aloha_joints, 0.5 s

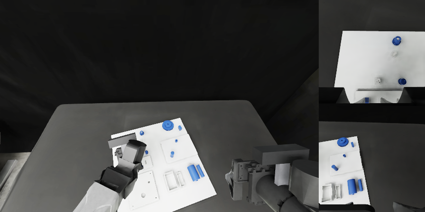R joints 0 73 71 -41 0 -1, 338 -250 214, 73 0 -68, 1 -100 1, 73. L joints -25 115 82 -23 -23 -32, 448 91 47, 63 14 -76, 23 -97 2, 28. Camera 269 -7 642, 63 -4 -77, -6 -100 1
[-0.437, 2.007, 1.432, -0.398, -0.403, -0.552, 0.38, 0.004, 1.276, 1.234, -0.713, 0.002, -0.011, 0.98]

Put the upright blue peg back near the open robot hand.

[-0.423, 2.010, 1.394, -0.398, -0.392, -0.543, 0.39, 0.004, 1.276, 1.234, -0.713, 0.002, -0.011, 0.98]
